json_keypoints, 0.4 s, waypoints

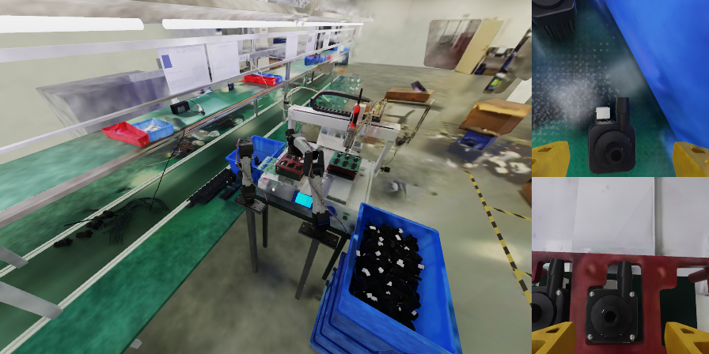R 435 100 329, 62 1 -79, 4 -100 2, 50. L 255 447 123, 37 38 -85, 88 -43 20, 58. Camera -639 -262 1052, 66 38 -64, 50 -87 0
{"right": {"points": [360.8, 98.7, 423.4, 433.2, 135.1, 328.2, 436.1, 65.3, 329.4]}, "left": {"points": [209.9, 402.1, 225.3, 288.9, 430.6, 131.1, 220.3, 463.8, 115.7]}}

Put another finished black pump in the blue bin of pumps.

{"right": {"points": [360.7, 102.9, 427.3, 436.5, 138.0, 334.5, 438.1, 69.4, 335.2]}, "left": {"points": [203.6, 396.6, 218.8, 279.5, 424.9, 122.0, 209.5, 457.7, 108.5]}}
